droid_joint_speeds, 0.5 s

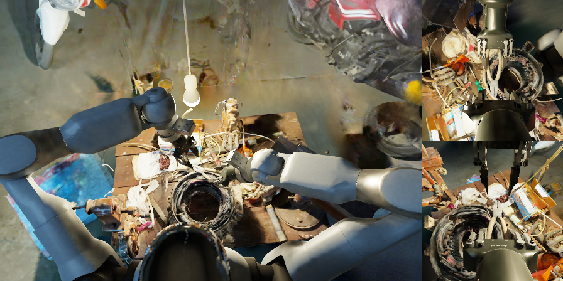R joints -98 -50 55 132 106 -17 -6, 355 -56 249, 25 52 -82, 91 -42 1, 49. L joints 124 56 -94 -99 -55 29 67, 385 6 308, -15 -33 -93, -91 41 0, 46. Camera -2 -31 1217, 46 -2 -89, -2 -100 2

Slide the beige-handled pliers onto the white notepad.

[0.00, 0.00, 0.00, 0.00, 0.00, 0.00, 0.00, 0.94, 0.02, 0.09, 0.14, -0.06, -0.11, -0.05, -0.23, 0.55]
